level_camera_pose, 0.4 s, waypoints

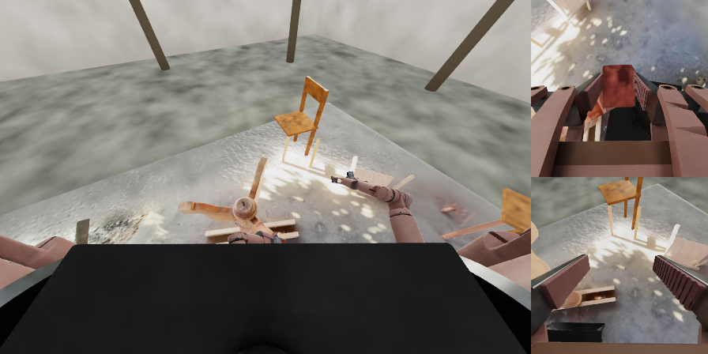R 438 715 515, -3 69 72, 100 4 0, 81. L 86 812 164, 56 82 10, 17 0 -99, 43. Base. Camera 1657, 0 81 59, 100 0 0
R610679379497569572600504500081 L521703291556582510517500401043 B500500500

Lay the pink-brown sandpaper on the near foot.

L521704291556582510517500401037
